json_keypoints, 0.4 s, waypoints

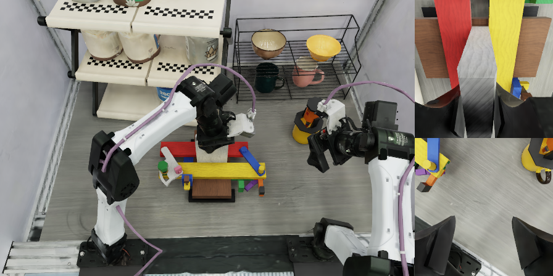R 209 -286 225, 55 38 -74, 57 -82 0, 75. L 269 9 172, -1 -32 -95, -100 3 0, 28. Camera -193 21 953, 53 0 -85, -2 -100 -1
{"right": {"points": [143.6, -332.2, 314.2, 182.0, -247.2, 224.9, 236.6, -325.0, 224.9]}, "left": {"points": [270.1, 47.3, 285.8, 245.4, 9.4, 172.2, 293.0, 7.8, 172.4]}}

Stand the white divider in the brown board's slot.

{"right": {"points": [143.6, -332.2, 314.2, 181.9, -247.1, 224.9, 236.8, -325.3, 225.0]}, "left": {"points": [269.7, 47.3, 273.8, 256.5, 12.0, 159.4, 276.5, 11.2, 159.1]}}
